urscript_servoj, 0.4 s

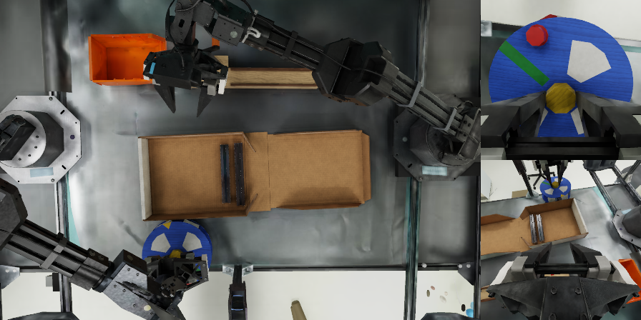R joints -22 61 -69 50 104 -91, 60 104 149, -75 13 -65, 18 98 -1, 44. L joints -39 19 4 1 69 43, -266 139 88, 3 3 -100, -11 99 2, 30. Camera -22 5 864, -3 -1 -100, 0 -100 1
servoj([-0.3805, 1.0693, -1.2106, 0.8744, 1.8138, -1.5886]) # right
rq_move(47) # right
servoj([-0.6865, 0.3388, 0.0666, 0.0239, 1.2048, 0.7493]) # left
rq_move(114) # left

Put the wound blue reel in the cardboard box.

rq_move(44) # right
servoj([-0.5896, 0.1821, 0.1073, 0.0208, 1.2848, 0.7972]) # left
rq_move(255) # left
